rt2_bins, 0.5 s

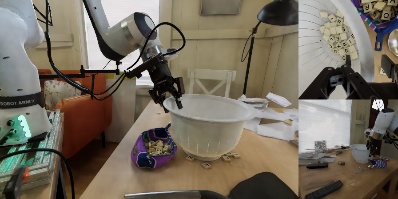R 480 -175 123, 22 -40 -89, -45 77 -45, 54. Camera 190 -650 307, 37 89 -26, 92 -38 1

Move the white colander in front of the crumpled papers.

0 128 128 128 127 128 127 255
